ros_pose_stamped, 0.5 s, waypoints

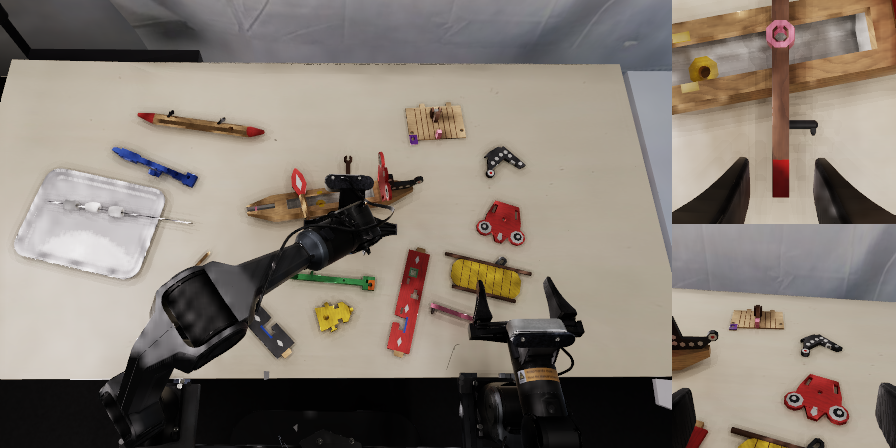R 175 -293 183, 97 0 -24, 2 -100 8, 97. L 324 -40 56, 35 0 -94, -4 -100 -1, 31. Camera 7 2 933, 34 -2 -94, 0 -100 2
right_pose: {position: {x: 0.1751, y: -0.2933, z: 0.1833}, orientation: {x: 0.786, y: 0.033, z: 0.616, w: 0.027}}
right_gripper: {position: 0.0974}
left_pose: {position: {x: 0.3242, y: -0.0397, z: 0.0561}, orientation: {x: -0.984, y: 0.019, z: -0.175, w: 0.002}}
left_gripper: {position: 0.0314}

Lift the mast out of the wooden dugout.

left_pose: {position: {x: 0.3261, y: -0.0379, z: 0.0558}, orientation: {x: -0.984, y: 0.017, z: -0.176, w: 0.006}}
left_gripper: {position: 0.0000}
